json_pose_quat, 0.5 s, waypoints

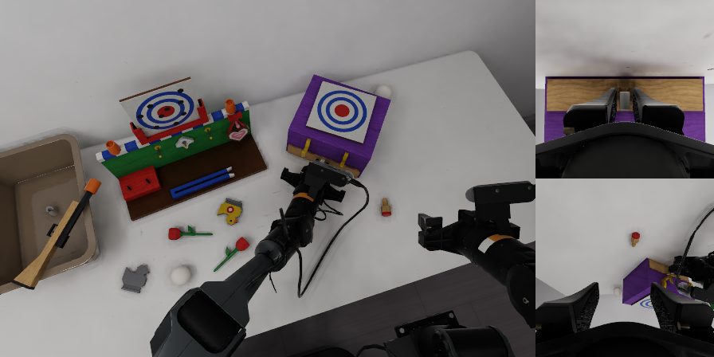R 198 -344 197, 57 -14 -81, 21 98 -2, 64. L 419 -227 30, 69 -59 -43, 65 76 0, 17. Camera 130 -7 767, 37 -11 -92, -30 -96 0
{"right": {"position": [0.198, -0.344, 0.197], "rotation": [0.307, 0.097, 0.946, -0.044], "gripper": 0.064}, "left": {"position": [0.419, -0.227, 0.030], "rotation": [0.501, 0.293, 0.793, -0.185], "gripper": 0.017}}

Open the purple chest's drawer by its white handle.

{"right": {"gripper": 0.063}, "left": {"position": [0.419, -0.227, 0.031], "rotation": [0.502, 0.293, 0.793, -0.184], "gripper": 0.000}}
